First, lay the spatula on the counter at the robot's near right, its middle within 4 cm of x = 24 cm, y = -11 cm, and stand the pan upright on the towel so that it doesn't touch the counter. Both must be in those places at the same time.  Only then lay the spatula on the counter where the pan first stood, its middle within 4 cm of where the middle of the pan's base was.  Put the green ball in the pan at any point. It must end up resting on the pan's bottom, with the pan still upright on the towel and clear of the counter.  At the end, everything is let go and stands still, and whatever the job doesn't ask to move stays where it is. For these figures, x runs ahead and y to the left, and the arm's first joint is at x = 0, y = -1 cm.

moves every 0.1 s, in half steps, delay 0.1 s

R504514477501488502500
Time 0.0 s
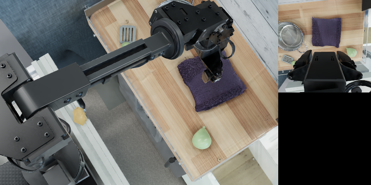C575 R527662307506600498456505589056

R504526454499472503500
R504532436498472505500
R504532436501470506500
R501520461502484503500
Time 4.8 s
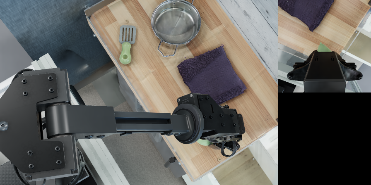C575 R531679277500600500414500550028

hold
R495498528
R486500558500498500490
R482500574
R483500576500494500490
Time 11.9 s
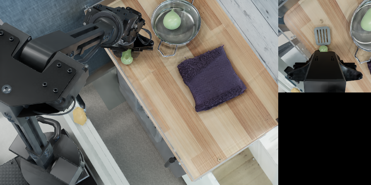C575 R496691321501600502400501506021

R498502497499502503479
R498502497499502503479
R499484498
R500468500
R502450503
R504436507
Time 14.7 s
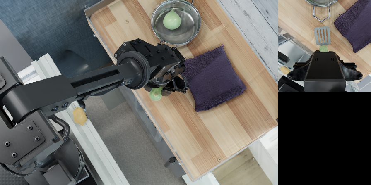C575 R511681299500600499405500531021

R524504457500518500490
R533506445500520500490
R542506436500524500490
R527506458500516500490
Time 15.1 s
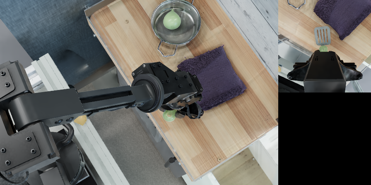C575 R518681289500600499409501542021

R528508459500518500490
R533510452501518502490
R534512449501520502490
R525512459500518500490
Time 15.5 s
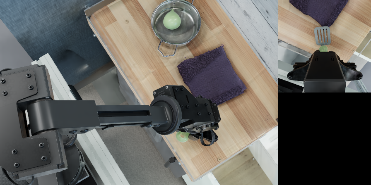C575 R524682280500600499415500552021

R517518472500514500490
R512524480500510500490
R507526484500506500490
R505522488500506500490
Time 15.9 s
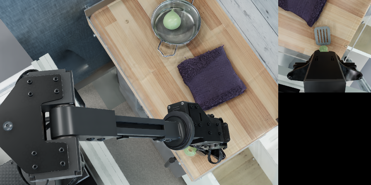C575 R527685275500600499419501559021

R504518491
R503512494
R502514495
R501516497
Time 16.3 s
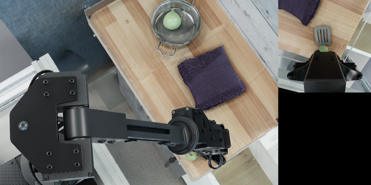C575 R528688273500600499420500560021

R499518498
R497512499501502502514
R497508499501502502513
R499506498500502500510
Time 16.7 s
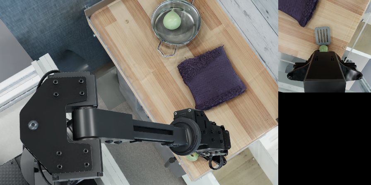C575 R528690273501600499420501560028

R497506499
R497504499
R499504498
hold
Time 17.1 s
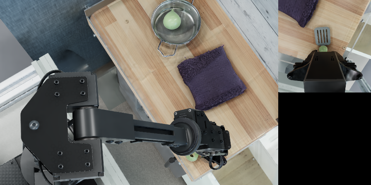C575 R529690273501600500420501561033

hold
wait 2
R499468503
R498436505500502500500
R502428540501506497500
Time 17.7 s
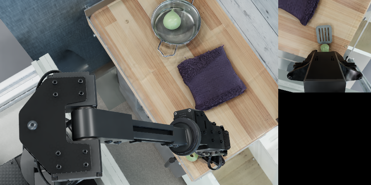C575 R527688273498600499421499561033

R508430576500510496500
R501460589501502497500
R501484584501500497500
R497496577500502500500
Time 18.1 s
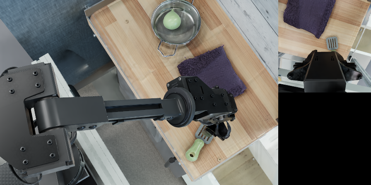C575 R528677286500600500426500568033

R498498549
R496500550498500501500
R499498564498506501500
R497500577498502501500
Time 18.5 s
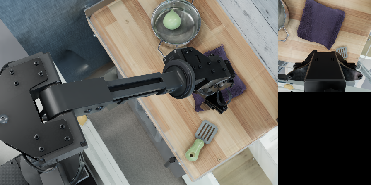C575 R528677297501600501430500571033

R495500549
R495502549500498500500
R498500563500504500500
R496500566498504501500
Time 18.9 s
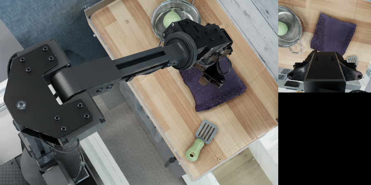C575 R528677309500600501432499573033

R494500551
R496506539497500499500
R499510535
R499510530500500500500
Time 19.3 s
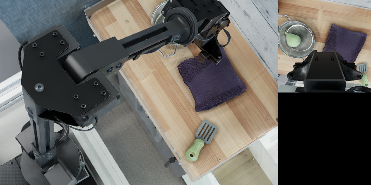C575 R528678319500600501434499575033

R497508524
R497506520
R499504519499500498500
R499504519
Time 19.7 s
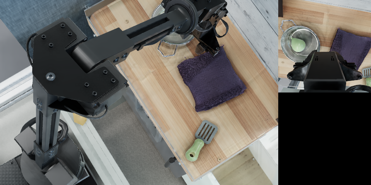C575 R527680323499600501434499576033

R499504519497500499500
R500504516
R501502513
R499500507
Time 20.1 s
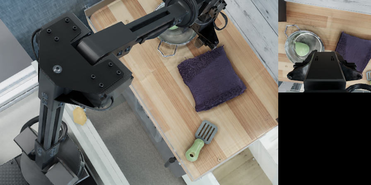C575 R527681326500600501435499576033

hold
hold
hold
R500516500
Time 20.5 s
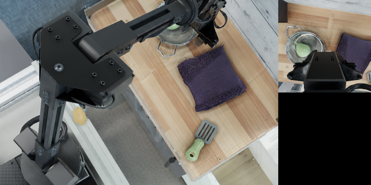C575 R527681327500600501435499576033

R497532499
R496536497
R494534497
R496526497
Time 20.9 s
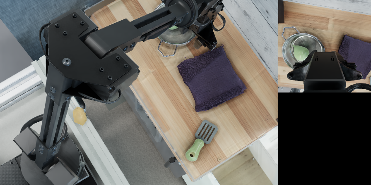C575 R527686327500600501435500576033

R496520497
R499510498500500500466
R497504499500500500466
R497502499500500500482
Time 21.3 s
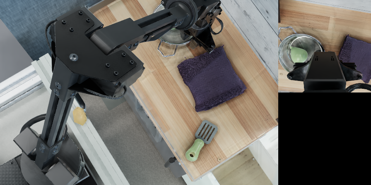C575 R527689327500600501435500576013

R499504498500500500494
R499504498500500500494
R497504499500500500494
R499486498
R500470500
R501454502
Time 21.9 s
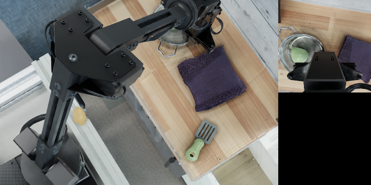C575 R527688327500600500435500576007

R504440503
R505456504
R506478506
R504490503
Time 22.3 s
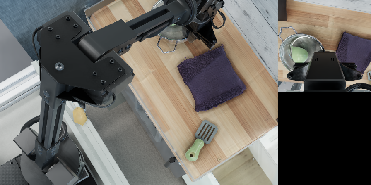C575 R526682326499600500435500576006

R503492501
R503492501
R504492503
R503494501
R503494501
hold
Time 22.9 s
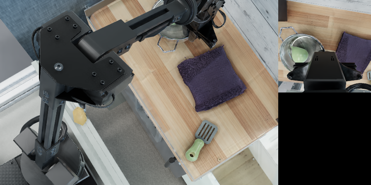C575 R527681327499600500435500576006

hold
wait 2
R516500475500504500494
R529498450500508500494
R523498460500508500494
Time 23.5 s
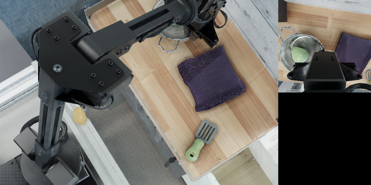C575 R528680325500600500436500577006

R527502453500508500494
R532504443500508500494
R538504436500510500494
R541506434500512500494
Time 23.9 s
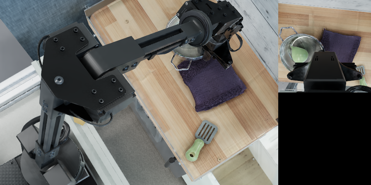C575 R534680315500600500440500580006

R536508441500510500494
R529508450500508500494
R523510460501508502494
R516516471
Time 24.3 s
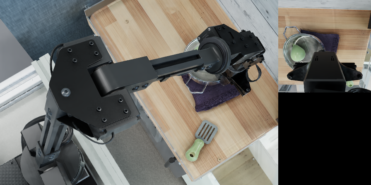C575 R541680304500600500445500584006

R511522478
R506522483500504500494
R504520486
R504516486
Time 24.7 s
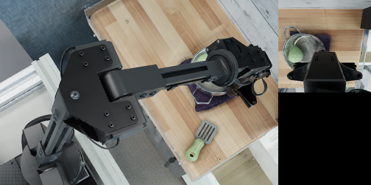C575 R544682300501600500447500585006

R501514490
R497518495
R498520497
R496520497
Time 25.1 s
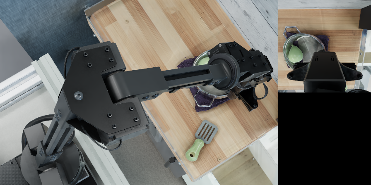C575 R545683299502600501448501585006

R494520497500502504516
R494520497500502504516
R494516497499500503512
R496510497
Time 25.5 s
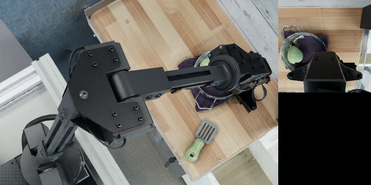C575 R545685299502600500447501585021

R497508499
R496508497
R496506497
hold
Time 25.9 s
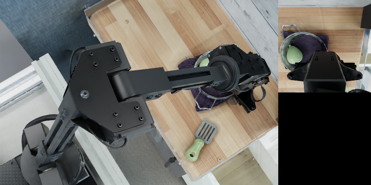C575 R544686299501600500448501585021

hold
hold
hold
R493470492499496503518
R490440485500492500518
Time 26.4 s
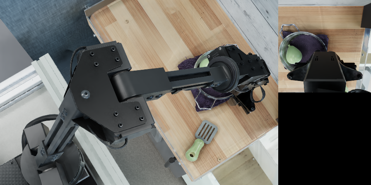C575 R544686298500600500447500585026

R480448463501484497509
R468466447501476497500
R466480443500480500500
R468486442502480499500
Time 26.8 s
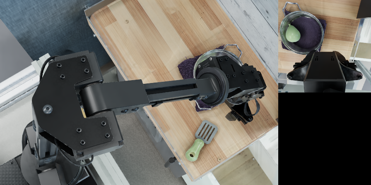C575 R539679290499600499435500576039

R469494444502478499500
R472496449502484499500
R482496467502490499500
R487504477501492497500
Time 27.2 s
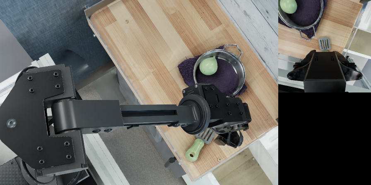C575 R532678280499600499424500565039

R489512481501492497500
R488514482500492500500
R490510485500494500500
R493506488502496499500
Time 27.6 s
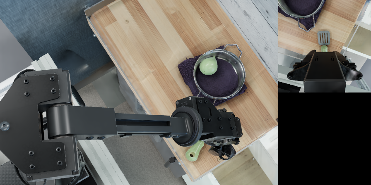C575 R530681276499600499419500559039

R494506490502496499500
R495506491502496499500
R495506491502496499500
R495506491500496500500
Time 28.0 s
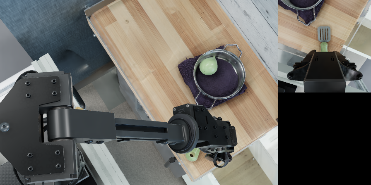C575 R528682273499600499417500556039

R497502495
hold
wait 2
R499514503
R497532504
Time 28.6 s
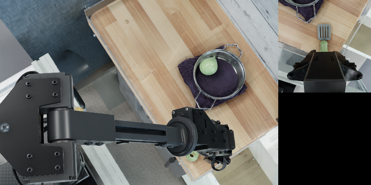C575 R528683272500600499416501555039

R495534503
R495532503
R497524504
R497520504
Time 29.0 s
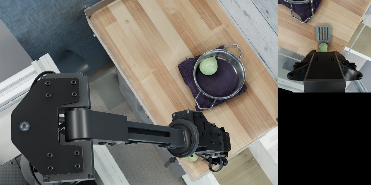C575 R528689272501600499416501555039

R497510504500502500460
R497504504500502500460
R499500503501500502476
R499500503501500502479
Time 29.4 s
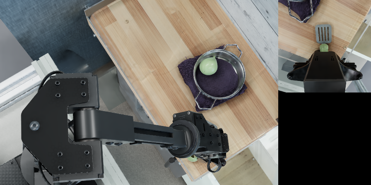C575 R528691272501600499416501555022

R499500503502500499479
R502500503502500499479
R501476502
R500452500
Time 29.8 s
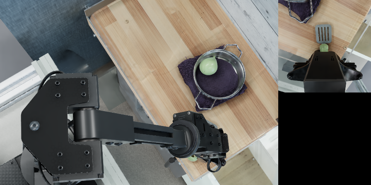C575 R527691272500600500417500555022

R504428500
R511412499
R511442499
R508478498
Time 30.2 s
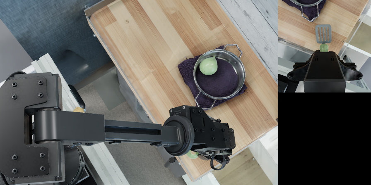C575 R527678273499600500417499555022

R503494498
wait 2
R496498530
R489502559
R493502545
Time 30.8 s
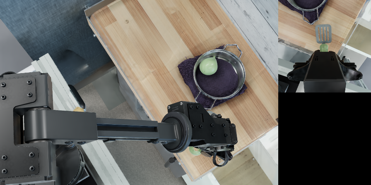C575 R527677276500600500417500556022

R491502546
R490502560
R487502571
R488502573
